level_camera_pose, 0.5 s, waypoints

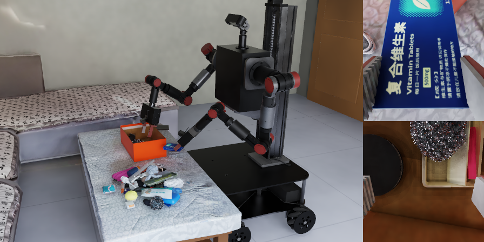R -198 768 1907, -21 97 -14, -55 0 84, 69. L -14 772 1728, -56 75 36, 47 -7 88, 50. Camera 869, 0 34 94, 100 0 0
R450692727479597486445500584069 L496693682444575536547493588050

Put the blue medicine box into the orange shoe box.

R450692727478597486446500584067 L497681693450567555573499568047
